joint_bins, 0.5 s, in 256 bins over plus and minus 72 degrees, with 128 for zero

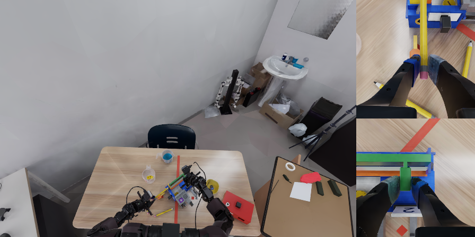R joints 36 24 -47 74 39 9 -39, 389 -52 118, 46 40 -79, 66 -75 1, 12. L joints -7 -58 49 87 -34 -17 -8, 253 144 93, 54 -61 -58, -75 -66 0, 8. Camera -66 -15 1238, 67 3 -74, 5 -100 1

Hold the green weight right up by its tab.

128 128 128 128 128 128 128 0 124 132 128 127 128 128 133 0
